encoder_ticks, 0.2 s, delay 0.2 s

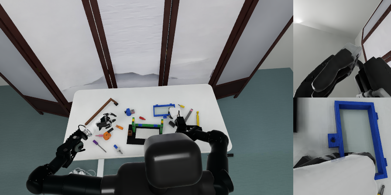R joints 60 -15 -3 66 -81 -20 -39, 536 -143 21, 23 39 -89, 97 -11 21, 8, tips -18 145 183, -14 174 188, -25 143 149, -46 148 144, -68 151 138. L joints -31 71 -31 -98 8 -16 -15, 393 214 267, 14 -90 41, 94 0 -33, 25, tips 44 118 189, 45 183 194, 49 130 148, 69 134 140, 89 138 129. Camera -104 41 1182, 57 -2 -82, -4 -100 -1
2726,1872,2016,2803,1132,1820,1601,8,-18,145,183,-14,174,188,-25,143,149,-46,148,144,-68,151,138,1700,2851,1693,934,2133,1870,1882,25,44,118,189,45,183,194,49,130,148,69,134,140,89,138,129

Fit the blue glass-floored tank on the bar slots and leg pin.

2781,1903,1927,2811,1222,1753,1545,0,-18,145,183,-14,174,188,-25,143,149,-46,148,144,-68,151,138,1700,2851,1693,934,2133,1870,1882,30,44,118,189,45,183,194,49,130,148,69,134,140,89,138,129
